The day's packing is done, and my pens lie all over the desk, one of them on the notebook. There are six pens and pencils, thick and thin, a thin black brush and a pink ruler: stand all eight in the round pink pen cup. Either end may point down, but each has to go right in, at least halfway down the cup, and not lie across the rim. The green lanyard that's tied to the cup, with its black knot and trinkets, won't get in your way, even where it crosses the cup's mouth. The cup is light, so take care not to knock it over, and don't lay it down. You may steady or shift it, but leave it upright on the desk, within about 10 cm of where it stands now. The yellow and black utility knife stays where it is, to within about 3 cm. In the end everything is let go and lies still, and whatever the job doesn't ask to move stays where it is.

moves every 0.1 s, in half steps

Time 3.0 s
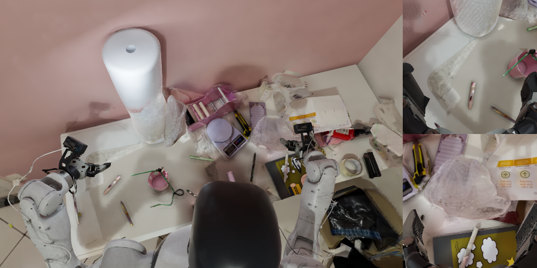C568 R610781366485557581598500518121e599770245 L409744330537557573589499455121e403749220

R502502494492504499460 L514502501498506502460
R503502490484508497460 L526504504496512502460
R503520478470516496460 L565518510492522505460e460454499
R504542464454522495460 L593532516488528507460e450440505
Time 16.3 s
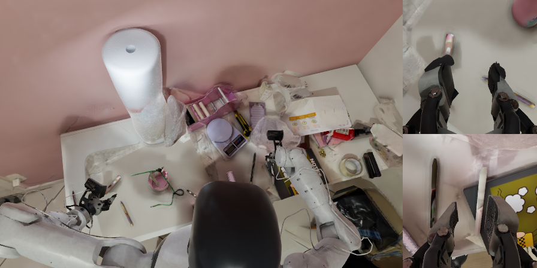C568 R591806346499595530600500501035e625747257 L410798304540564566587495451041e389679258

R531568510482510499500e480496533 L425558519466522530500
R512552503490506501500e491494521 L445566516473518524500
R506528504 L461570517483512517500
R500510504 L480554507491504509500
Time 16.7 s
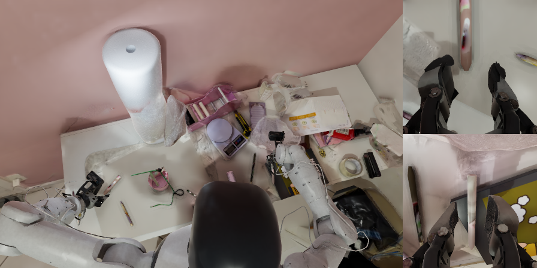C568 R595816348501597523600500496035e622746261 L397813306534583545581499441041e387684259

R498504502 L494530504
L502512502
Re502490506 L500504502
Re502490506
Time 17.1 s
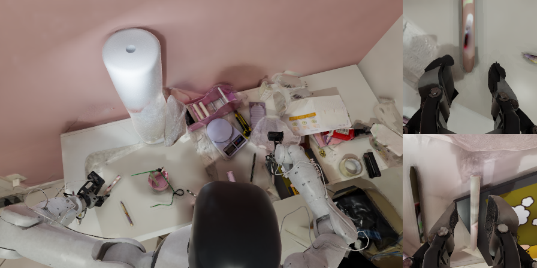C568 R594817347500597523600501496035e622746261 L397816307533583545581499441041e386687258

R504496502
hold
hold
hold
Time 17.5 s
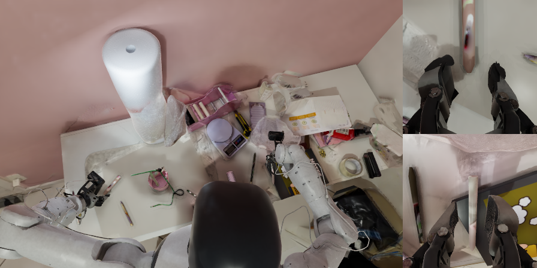C568 R595816348501597523600500496035e623746262 L397816307534583545581499441041e386687258

hold
hold
hold
R500506500
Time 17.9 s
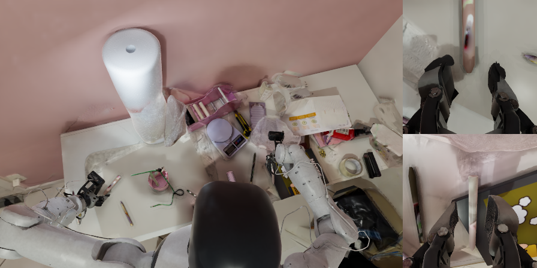C568 R595816348501597523600500496035e623746262 L397816307534583545581499441041e386687258

R500512500
R500514498
R496516496
R494516496
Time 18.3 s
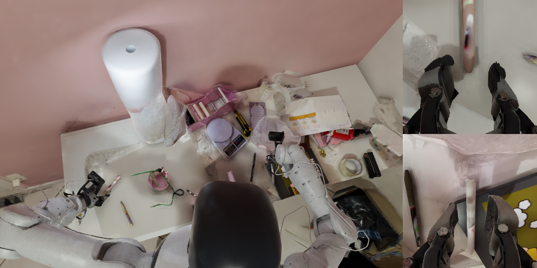C568 R595818348501597523600500495035e623746262 L397816307534583545581499441041e386687258

R496518496e501494508
R496518498e501492508
R504512500
R502512500
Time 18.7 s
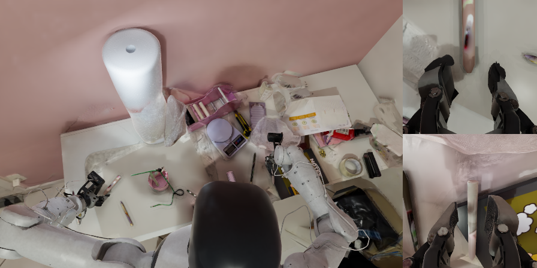C568 R595821348501597523600500496035e623745262 L397816307534583545581499441041e386687258

R498514500
R496516498
R500500500
R500500500500500500500
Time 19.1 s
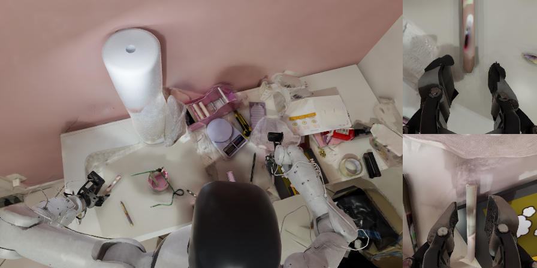C568 R595821349501597524600500496035e622745262 L397816307534583545581499441041e386687258

hold
hold
R498502498500500500464
R498504498500500500464
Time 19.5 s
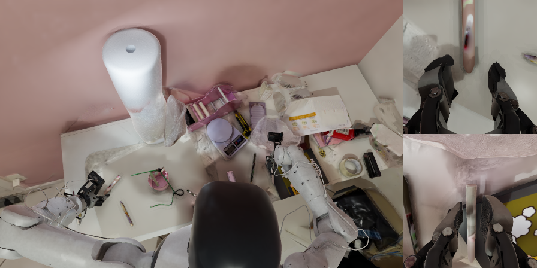C568 R595821349501597524600500495016e622745262 L397816307534583545581499441041e386687258

R500502498500500500478
R500502500500500500490
R500502500500500500490
R500502500500500500490
R494486498502498500490
R488470499506496500490
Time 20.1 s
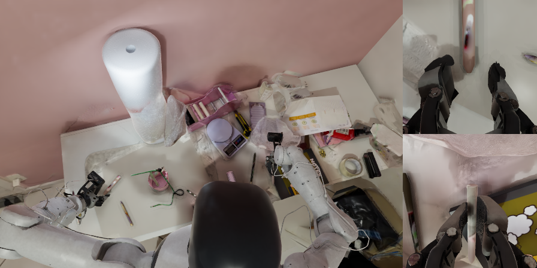C568 R594820348501597525600500496010e623745262 L397816307534583545581499441041e386687258

R454444495516490501490
R423426491524486500490
R395424487528480502490
R385430483530478504490
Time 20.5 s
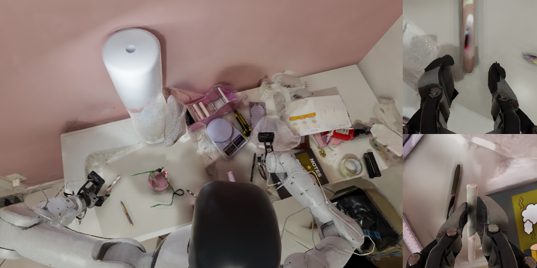C568 R578806347497591542600501506010e626745258 L397816307534583545581499441041e386687258

R380438480530478506490
R378444478528478506490
R376446478529480508490
R370446478531478510490e468540496
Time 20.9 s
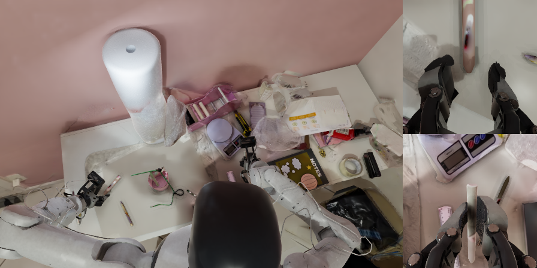C568 R554794344486579560598501521010e624748257 L397816307534583545581499441041e386687258

R370450476531478510490e462546494
R368452475529478512490
R370452476529478514490
R370452476531478516490
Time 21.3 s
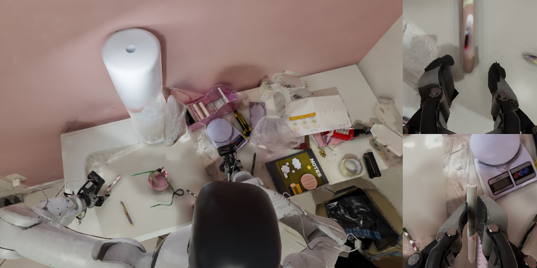C568 R529783340470561573593503536010e616756257 L397816307534583545581499441041e386687258

R370454474529478516490e439550490
R370456474527478516490e431554486
R370458476525480518490
R372462476525480518490
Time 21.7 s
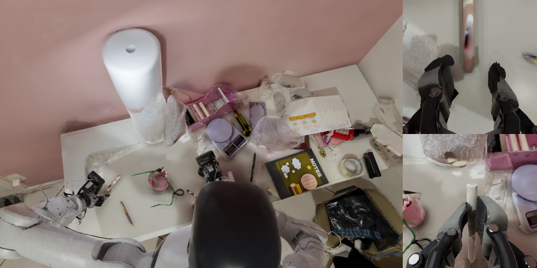C568 R503773336453540579586504550010e603765256 L397816307534583545581499441041e386687258

R372462476525480520490
R372462476525480520490
R372464476523480521490e421528493
R372466476521480521490e415524491
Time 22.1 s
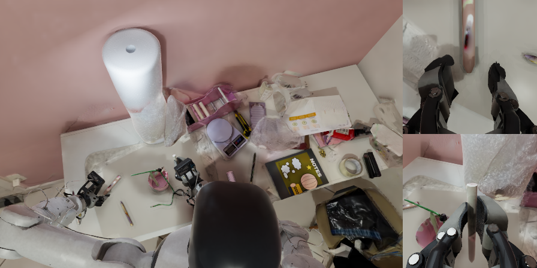C568 R476765331437516576577505563010e589770256 L397816307534583545581499441041e386687258

R384476479519484521490
R395482483519484519490
R429498487513488513490
R462506494507494508490
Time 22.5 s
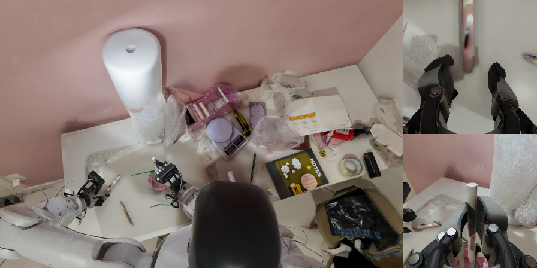C568 R459762328429499570570506571010e577772255 L397816307534583545581499441041e386687258

R486508499
R494502498
hold
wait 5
R500514500 L502506502
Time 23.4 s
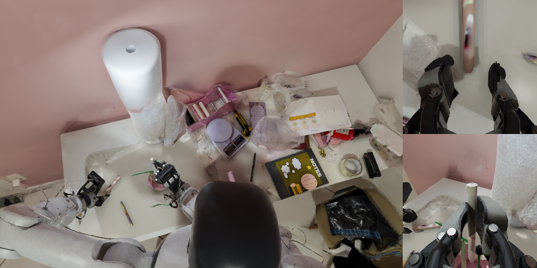C568 R457762328428498570570506572010e576772254 L397816307534583545581499441041e386688257

R502528500 L502510504
R504556498 L502516504
R506574498 L502520504
R508588495 L502520504
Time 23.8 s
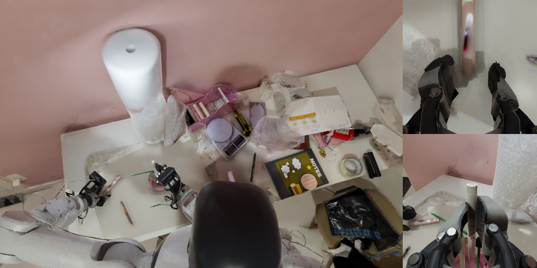C568 R458772328428497570569506572010e576773252 L397820307534583544581499441041e384692255

R508586495 L500516504
R508578493 L500510502
R504570496 L500506500
R500546496 L500504500500500500460
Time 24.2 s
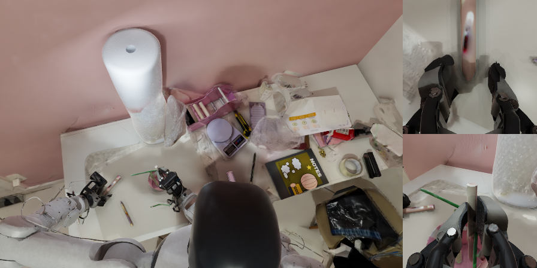C568 R459787327428498570570506572010e575774249 L397822308534583545581499441034e383695252

R502528498 L500502500500500500460
R500510498500500500514 L500500500500500500473
R500506500500500500512 L500500500500500500485
R500502500500500500509 L500500500500500500485
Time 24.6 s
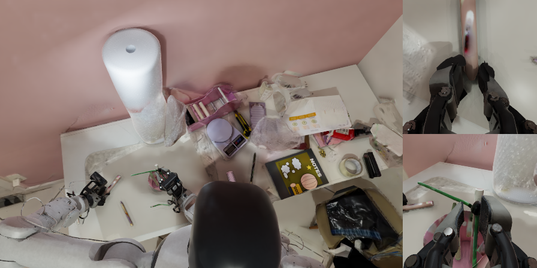C568 R459789327428498570569506572020e575774249 L397822308534583545581499441016e383695252

L500500500500500500485
hold
hold
R509490491498496498500 L504484500496506502490
R519478485496494496500 L506468498494510504490
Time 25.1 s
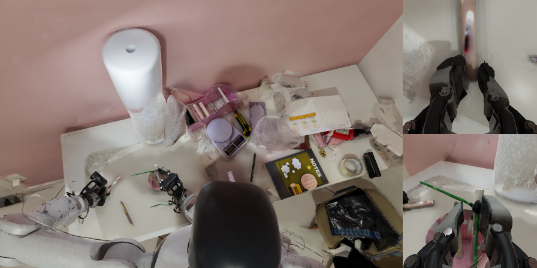C568 R459789326428499569569506572020e576774249 L397821307534584543580499440016e384693253

R553458477491480489500 L526434492489522511490
R582446469485466481500 L541412481483532515490
R609448481486456471513 L557400486481542521490
R615462486488450465513 L563404484478546526490
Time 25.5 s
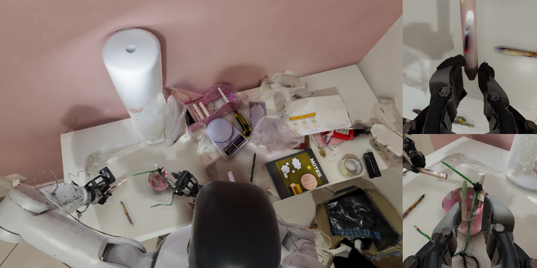C568 R476782317412521543546508589028e600766254 L407803304531592523562498422016e398669268

R620476502491448460508 L571408489480552529490
R615486507493446458500 L572414495482556531490
R613494517499448456500e544428555 L576422501484558535490e601418509
R611502519503446454500e522432559 L572428505488560539490e600432503
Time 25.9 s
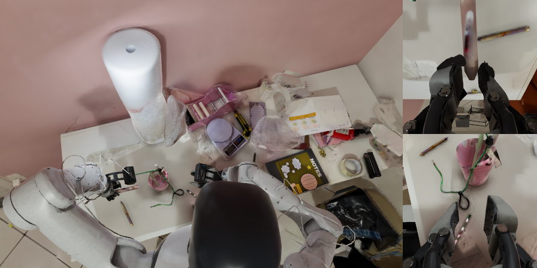C568 R498781314414551502506506600033e614751265 L420787302510599500527497404016e420650273

R607506519507446453500 L577434513492562539490
R606510521511446453500 L573440517497562540490
R601516517515446455500 L574450523501562542490
R597518518519444455500 L572454527505564542490
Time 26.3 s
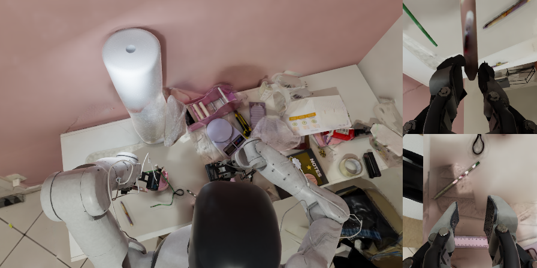C568 R518784315436574477470504595033e615738277 L432776306483598499490497401016e441641274

R599524516523444456500 L570462532511566541490e596484490
R644538519532432444500e415164576 L569466538515564541490e588494490
R697552533544426433500e428230539 L571476543518564537490
R729554543552420431500e450300509 L569484552522564537490
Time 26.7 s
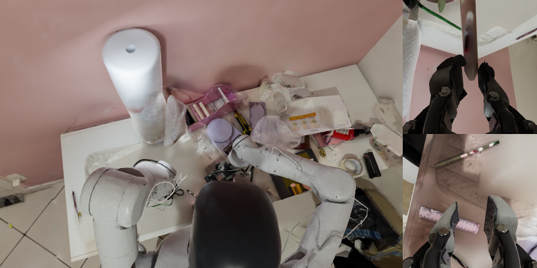C568 R529791315464590474436497577033e608701290 L447768316457586528442498419016e463640273

R721552540552424438500e481374487 L557500550522558531490
R676552523549428453500e501430482 L551512549522552527490e548538537
R625564506542438469500 L528518526515532517490e513536545
R594572498535448480500 L516524505506518506490
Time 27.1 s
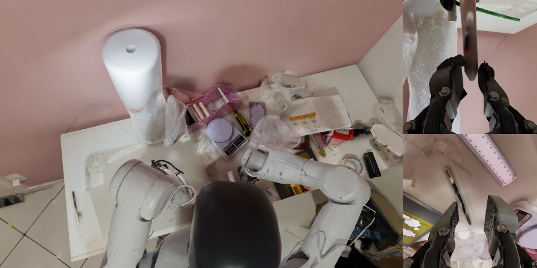C568 R561804322500600501407500537033e607687288 L456770325457573553420497440016e473646278

R570584497529462488500 L504514500502508502490
R550592493522472493500e499534510 L500506498e479508517
R527570488510482497500e489528513 Le469504518
R511542489504490498500
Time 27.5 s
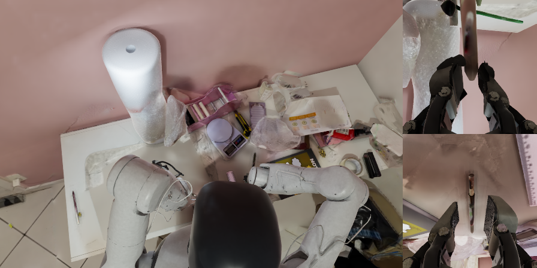C568 R569818321503599515402500519033e608692289 L456771324458572554419496442016e470648281

R504516500
R502506498
hold
hold
R500506504 L500512500
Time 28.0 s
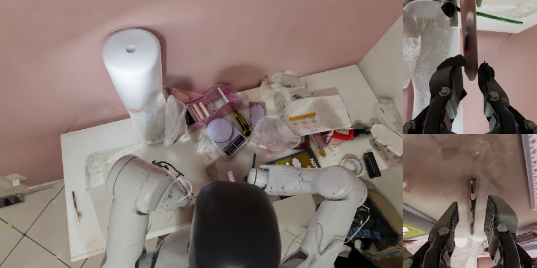C568 R569820321503599516402500518033e607693289 L456771324458573554419496442016e470648281

R500512506 L500524500
R500516504 L498548496
R500518500 L498566494e496566562
R500514500 L499574490e488578567
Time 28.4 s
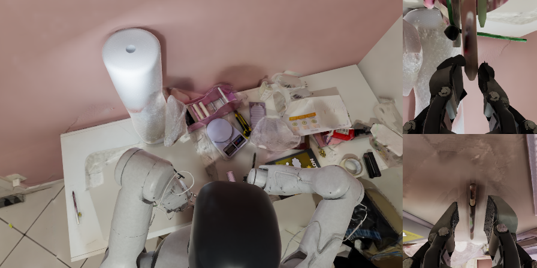C568 R569823322503599516402500518033e607695290 L457781325458572555419497442016e472657290

R500508500 L501578486
R500504500500500500467 L499570490
R500502500500500500467 L497562492e493570541
R498502500500500500480 L498542494e482552531
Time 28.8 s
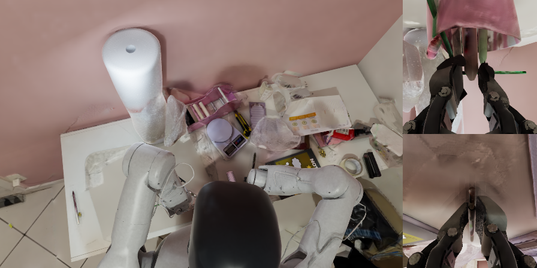C568 R569824322503599516402500518008e606696290 L457793323458572555419497442016e471670298

R500500502500500500493 L497528492
R500500502500500500493 L502514496500500500514
R500500502500500500493 L500506500500500500513
L498504500500500502510e486508507
